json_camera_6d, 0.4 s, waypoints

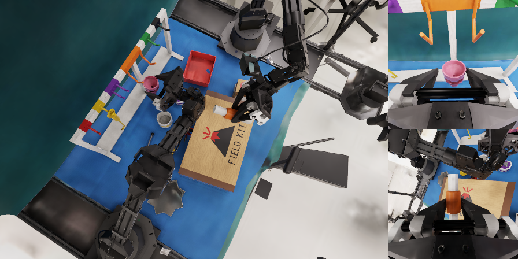R 115 -41 661, -69 50 53, 2 -71 70, 31. L -157 -166 839, -86 -37 36, 47 -84 26, 67. Camera 891, 0 -25 -97
{"right": {"position": [0.115, -0.041, 0.661], "rotation": [-0.728, -0.494, -0.476, 0.020, -0.709, 0.705], "gripper": 0.031}, "left": {"position": [-0.157, -0.166, 0.839], "rotation": [-0.205, -0.391, -0.897, 0.468, -0.844, 0.261], "gripper": 0.067}}

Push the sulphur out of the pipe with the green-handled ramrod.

{"right": {"position": [0.116, -0.109, 0.665], "rotation": [-0.734, -0.240, -0.635, -0.271, -0.754, 0.598], "gripper": 0.019}, "left": {"position": [-0.122, -0.125, 0.820], "rotation": [-0.212, -0.490, -0.846, 0.578, -0.761, 0.295], "gripper": 0.067}}
